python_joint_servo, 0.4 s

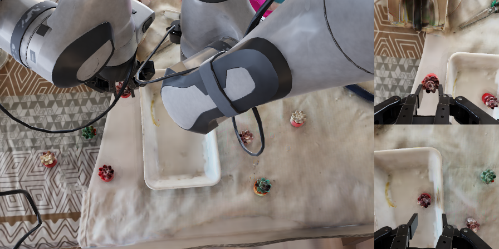R joints 16 8 12 -147 -2 153 32, 388 -82 71, -3 -1 -100, -5 -100 1, 44. L joints 6 16 -31 -139 18 153 -46, 441 73 68, 2 -1 -100, 10 -100 1, 30. Camera 17 -6 849, 40 -5 -92, -8 -100 2
right.servo_j([0.283, 0.136, 0.214, -2.561, -0.029, 2.664, 0.559])
right.gripper.move(0.044)
left.servo_j([0.099, 0.278, -0.539, -2.425, 0.312, 2.668, -0.810])
left.gripper.move(0.030)

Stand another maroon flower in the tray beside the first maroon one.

right.servo_j([0.249, -0.050, 0.214, -2.729, 0.165, 2.563, 0.468])
right.gripper.move(0.054)
left.servo_j([0.144, 0.224, -0.620, -2.441, 0.249, 2.604, -0.587])
left.gripper.move(0.017)
